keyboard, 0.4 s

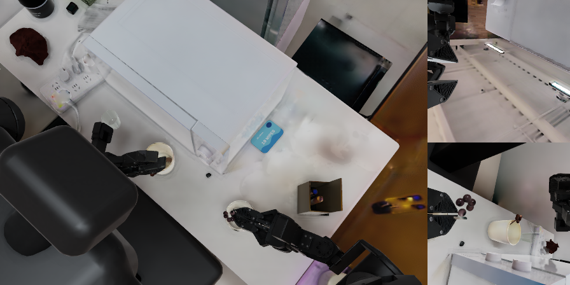R 62 980 81, -75 56 35, 43 1 90, 4. L -124 827 183, 89 -45 7, -45 -87 17, 27. Camera 1124, 0 97 26, 100 0 0

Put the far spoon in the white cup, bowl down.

R> d1 f24 x4
